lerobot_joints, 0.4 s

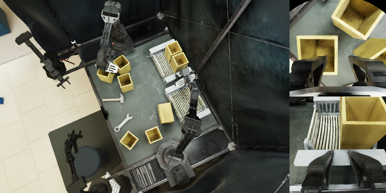R joints -42 27 7 79 35 -105, 289 38 100, -1 84 -54, 100 3 2, 30. L joints -37 -5 20 2 88 -173, -159 237 165, 13 15 -98, 74 -67 0, 39. Camera -143 -323 1426, 10 22 -97, 91 -41 0
{"right_j1.pos": -41.7, "right_j2.pos": 26.9, "right_j3.pos": 7.2, "right_j4.pos": 78.9, "right_j5.pos": 34.7, "right_j6.pos": -104.9, "right_grip.pos": 56, "left_j1.pos": -37.4, "left_j2.pos": -4.6, "left_j3.pos": 20.0, "left_j4.pos": 2.4, "left_j5.pos": 88.0, "left_j6.pos": -172.8, "left_grip.pos": 73}

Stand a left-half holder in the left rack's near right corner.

{"right_j1.pos": -41.2, "right_j2.pos": 27.5, "right_j3.pos": 7.7, "right_j4.pos": 78.0, "right_j5.pos": 34.9, "right_j6.pos": -104.4, "right_grip.pos": 56, "left_j1.pos": -38.6, "left_j2.pos": -3.5, "left_j3.pos": 18.9, "left_j4.pos": 2.4, "left_j5.pos": 88.5, "left_j6.pos": -173.3, "left_grip.pos": 73}
